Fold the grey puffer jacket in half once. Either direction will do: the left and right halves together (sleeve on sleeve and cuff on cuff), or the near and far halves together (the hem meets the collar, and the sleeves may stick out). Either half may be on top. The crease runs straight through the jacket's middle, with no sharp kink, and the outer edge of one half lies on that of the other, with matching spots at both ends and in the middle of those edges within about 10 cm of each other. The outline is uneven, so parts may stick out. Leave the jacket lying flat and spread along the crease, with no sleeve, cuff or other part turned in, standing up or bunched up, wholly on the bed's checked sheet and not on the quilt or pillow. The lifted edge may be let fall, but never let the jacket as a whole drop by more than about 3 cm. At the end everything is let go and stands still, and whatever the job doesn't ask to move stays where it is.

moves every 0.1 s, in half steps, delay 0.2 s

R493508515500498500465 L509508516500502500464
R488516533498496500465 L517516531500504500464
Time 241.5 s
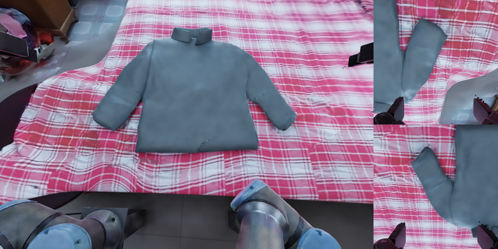C567 R593564313502587550400501502088 L415565318501587549400500502088

R477532561498492500466 L534530561498508502466
R470540578496488497483 L544538576498512502483
R460556603496484497500 L557552603495516503500
R456562616494482497500 L564558614497516504500
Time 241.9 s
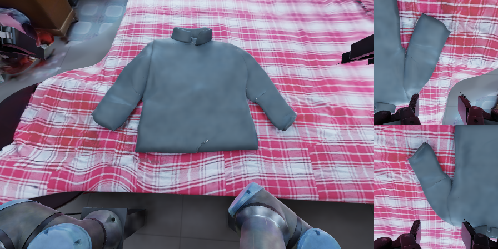C567 R590568323500587549400502498052 L419570327502588548400499506053

R452568626494482497500 L568564625495518503500
R452566626494482497500 L568564625495518503500
R454568626494480497500 L566564625495520503500
R456568628494480497500 L566566625495520503500
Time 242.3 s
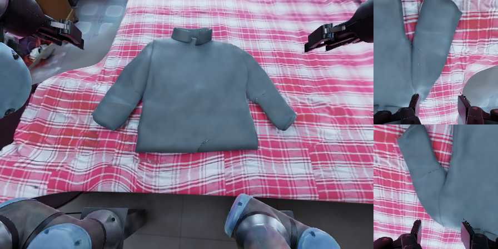C567 R582580344497589546401504486052 L431581348505589545401497517053

R456570628494478497500 L566566625495522503500
R456568626495478495500 L566566627495522503500
R458570627493476495500 L562568626495522503500
R458572627493476495500 L560568626495522503500
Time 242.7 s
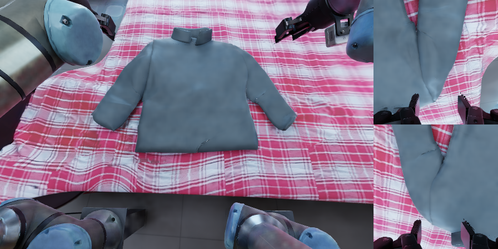C567 R574592367493591542404505473052 L443593371509590542405496530053

R460574627492476497500 L558572626495522503500
R458576625494476497500 L558574626495524503500
R460578625492474497500 L556576625495524503500
R460578625493472495500 L554576625495526505500
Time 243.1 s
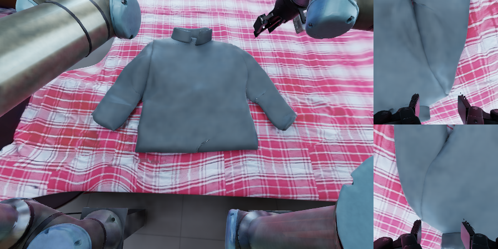C567 R567606390489593536409506459052 L454606394512592537410495543053

R464582626493470495500 L550580622493528505500
R467586624493470495500 L548584624493530505500
R471588623490468496500 L544584623493532505500
R471588621489466494500 L540588621493532507500
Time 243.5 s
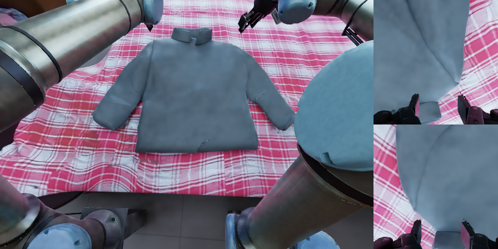C567 R560620413486594530418506443052 L463620416516594531419494558053

R477584610491466494500 L532584609493532507500
R481582598491468494500 L524580597493530505500
R491568578492472497500 L515566576493526503500
R491560567492474497500 L509558564493524503500
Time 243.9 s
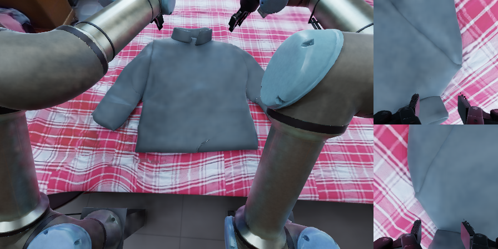C567 R556635433484596521432505427052 L469635437518595524432494573053

R495546544494482497500 L505544543495518503500
R497534532496486497500 L502532535497514504500
R500518514498492500500 L502518514498506502500
R499508506 L499508506
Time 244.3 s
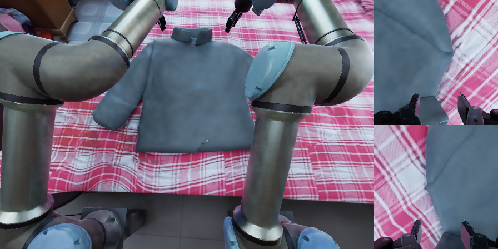C567 R555644443484597515442503419052 L471644446518596519442495581053

hold
hold
hold
hold
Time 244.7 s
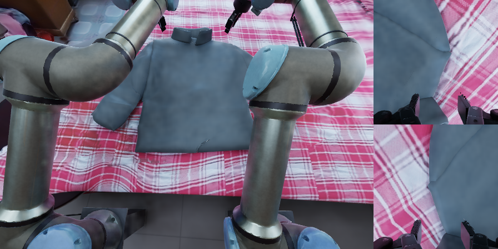C567 R555645444483597515444503417052 L471645447518597518443495582053

R500514512 L494512509
R500526522 L489522518
R499542532502502500500 L483540528
R498546534 L481548527
R497554532 L483556526
R496556526504500501500 L486558522
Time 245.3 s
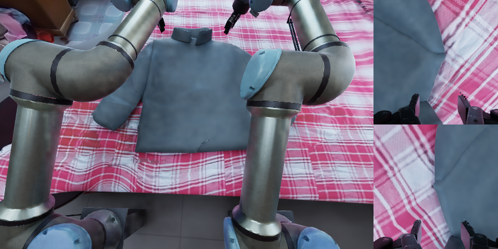C567 R555651448483597516443503418052 L468651451518597518443496582053

R496556513 L491554515
R496550510 L494548509
R499538504502500502500 L499538504
R498532502 L500534500
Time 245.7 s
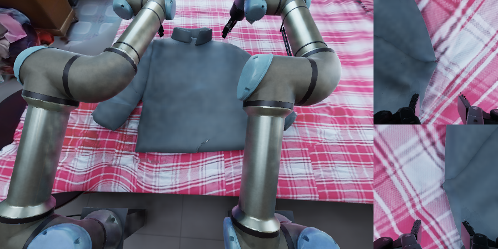C567 R555660452483597517443505418052 L466660454518597518443496582053

R498520500 L500524500
R502508502 L500518500
R500506500500500500460 L500510500500500500460
R500506500500500500460 L500506500500500500460
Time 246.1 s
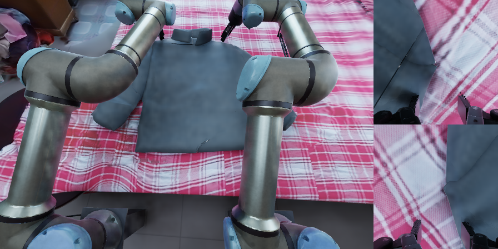C567 R555665452482597518443505418052 L466664454518597518443496582053

R500504500500500500460 L500504500500500500460
R500504500500500500466 L500500502502500500466
R502504498500500500482 L500500502502500500482
R502502498500500500490 L500500502500500500489
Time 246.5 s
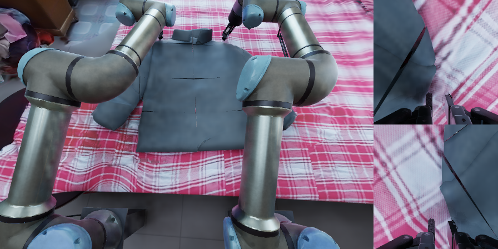C567 R555665452482597518443505418010 L466665454519597518443496582011

R502502498500500500491 L498498502500500500490
R502496502500500500492 L498500502500500500490
R502496502 L498504500
R502496502
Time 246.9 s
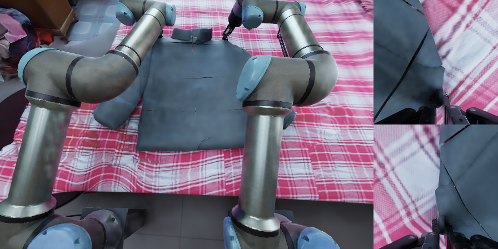C567 R555666452482597518443504418009 L466665454519597518443495582010

hold
R500504498
hold
R502504498
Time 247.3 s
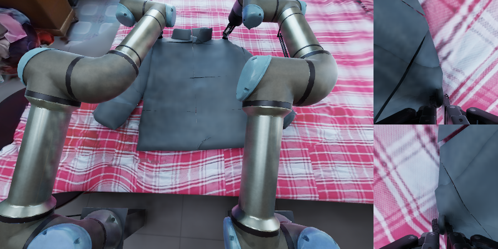C567 R555665452482597518443505418009 L466665454519596518443495582010

hold
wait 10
R500486500502500502492 L498482500502500498490
R500470498503500505492 L498466500505500495490
R501438494508500512492 L499434496508500489490
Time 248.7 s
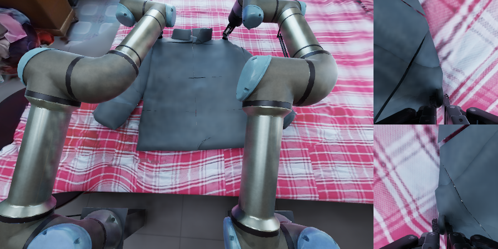C567 R555665452481597518443504418009 L466665454519596519443495582010

R501416492512500514492 L499414494511500486490
R499390480515496521492 L499384482514504480490
R499374471516494523492 L501368470518506477491
R500364453518490525492 L502358454519508475491
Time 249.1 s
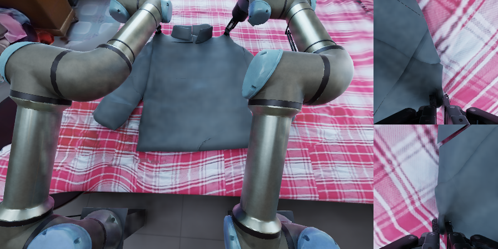C567 R555653451474594523443505418009 L466652452527593524443495582010

R499366445520490524492 L501360445519510475491
R498374431518488523492 L504370432518512477491
R497380424519486521492 L503374423520514479491
R497388410519484521492 L504382407519516481491
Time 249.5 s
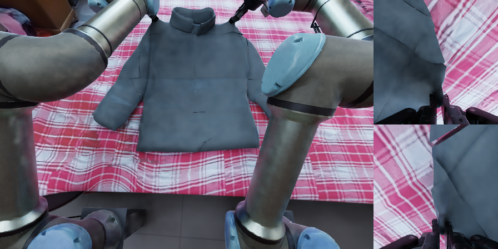C567 R555629441458585532448506415009 L466628443542585532447494585010

R498394404519482519492 L502388403519518481491
R498406392519480518492 L502402391519520483491
R499414388520478516492 L503410385519522485491
R499430378518478513492 L505424375518524487491
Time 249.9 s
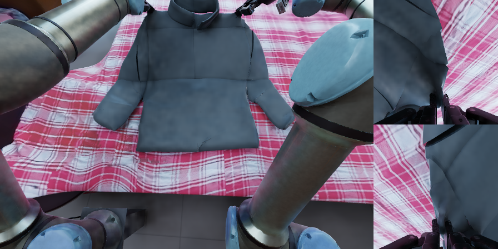C567 R555612427446576535455509411009 L467610427554576536454490588009

R499436374518476511492 L504432371518524487491
R498452368519476509492 L504448367520524491491
R499460366519474507492 L503456365519526493491
R497476362517474505492 L504472361519526495491
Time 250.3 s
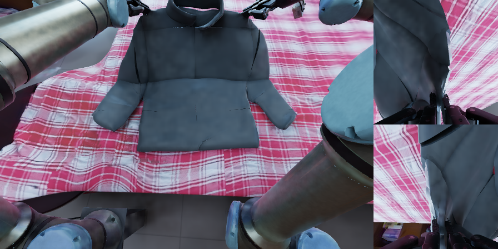C567 R555599402434567534469517407009 L467596401566566536468482593009

R497484362518474503492 L504480359519526497491
R498502360518474501492 L504496357518526499492
R499512362518474499492 L506508359518526503492
R499528364519474495492 L505524361517526505491
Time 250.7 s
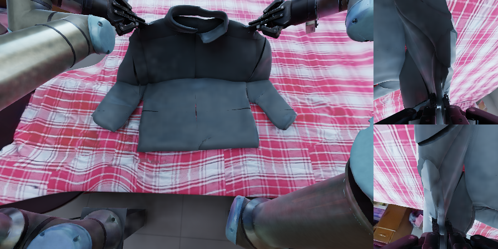C567 R555596377427561530484527405009 L467593376572561532483471594009

R499536366519476493492 L505534363519526507492
R500550372520476489492 L504548369519526509492
R499560374518476489492 L506558371518524511492
R499574384518478487492 L506572381518522513492
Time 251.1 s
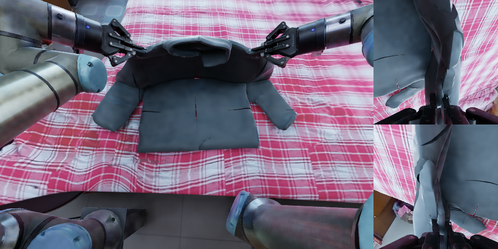C567 R555602352425561526500539408009 L468600350575561526500461592009

R499582388519480485492 L505580387520522514492
R499594398519480483492 L505592397519520518492
R500600405519482481492 L504600403519520519492
R500612417518484481492 L504610416519516521492
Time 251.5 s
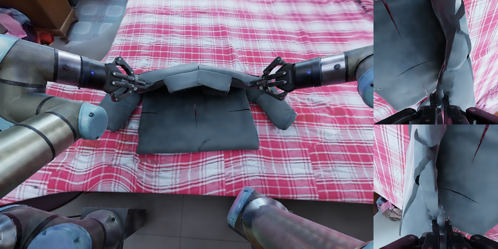C567 R556617332428565523516548414009 L468615329572565524516451586009

R499616425518486479492 L503616425519516521492
R498614441516488478492 L504614442517512521492
R496608453516490480492 L504610452515510519492
R498592467513494484492 L505594468511506516492
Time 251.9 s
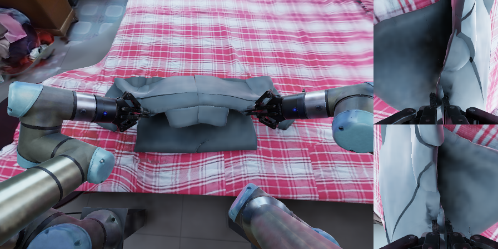C567 R556637318435572524531554422009 L468636315565572525531445578009

R496582475512496488492 L506582475510506514491
R494560485508498491492 L506560487506504511491
R494546489505498493492 L506544491505504507491
R493522495 L507520497
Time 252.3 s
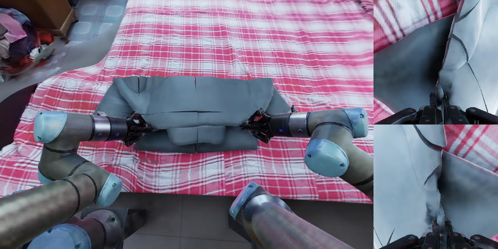C567 R557653313441576528539557427009 L468652309558576529538443573009

R493510495 L508508499
R492500499 L508498501
R492500499 L508498501
R492500499 L508496501
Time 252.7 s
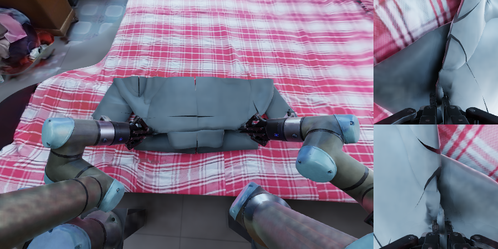C567 R557656313443577529540556428009 L468655309557577529540443572009

R492500499 L508496501
R492500499 L508496501
R492500499 L508498501
R492500499 L508498501
R492500499 L508498501
R492500497 L508496501
R492500497 L508496501
R492500497 L508496501
R492500499 L508498501
R492500499 L508498501
R492500499500498502525 L508498501500502500525
R492500499500498502525 L506496501500502500525
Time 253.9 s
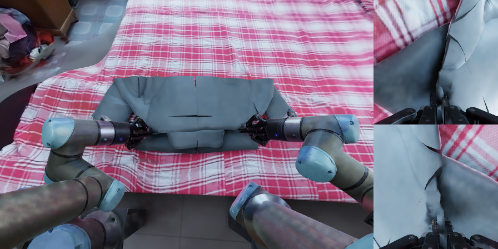C567 R557656313443577529540556428009 L468655309557577529540443572009

R492500497500498502525 L506496501500502500525
R498500500500500500513 L504498503500500500514
hold
hold
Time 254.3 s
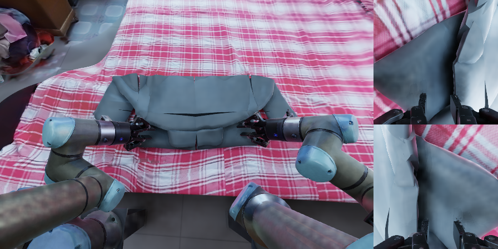C567 R556656312442577528540557428034 L468655309557577529540443572034

hold
hold
hold
hold
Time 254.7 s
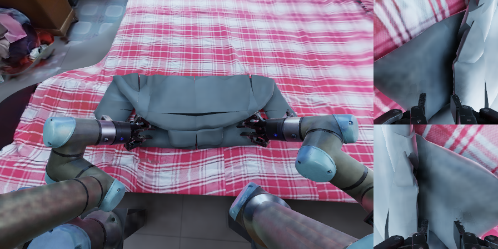C567 R556656312442577528540557428034 L468655309557577529540443572034

hold
R513480494500500500511 L487480494500500500511
R526462490500500500511 L475460490500500500511
R548422490502500500510 L455422488502500498510
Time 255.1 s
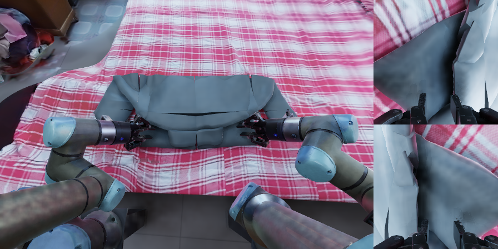C567 R556655312442577528540556428035 L468654309557577528540444572035

R558400492 L447400491
R563380499 L442380496
R558380504 L447378503
R549392508 L456392509
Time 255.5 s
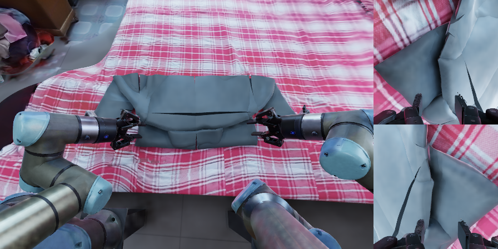C567 R565639310442576528540557428045 L459638307557577529540443572045

R541404511 L463404512
R529430509 L476432510
R521448508 L483450507
R511476504 L491478503
